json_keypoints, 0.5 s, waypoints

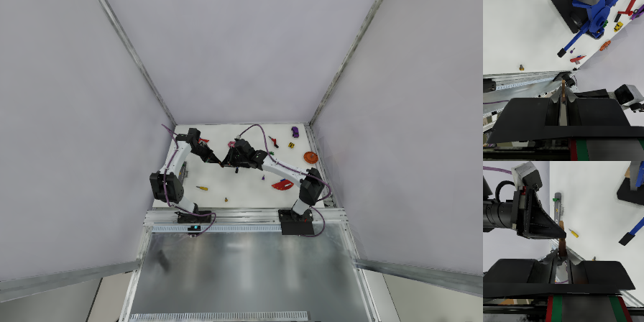R 251 113 232, 34 75 -57, 7 -62 -78, 17. L 279 148 212, 5 -61 -79, 60 -61 51, 4. Camera -146 2 970, 49 1 -87, -1 -100 -2
{"right": {"points": [210.5, 22.8, 300.6, 249.9, 124.2, 246.6, 252.6, 101.2, 218.0]}, "left": {"points": [272.2, 221.8, 306.6, 286.0, 140.8, 218.2, 271.3, 155.8, 205.6]}}

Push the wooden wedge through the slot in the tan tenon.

{"right": {"points": [209.0, 22.6, 300.6, 248.5, 132.3, 257.6, 253.1, 91.9, 207.4]}, "left": {"points": [271.4, 221.5, 306.9, 283.5, 142.3, 217.0, 271.5, 154.6, 206.8]}}
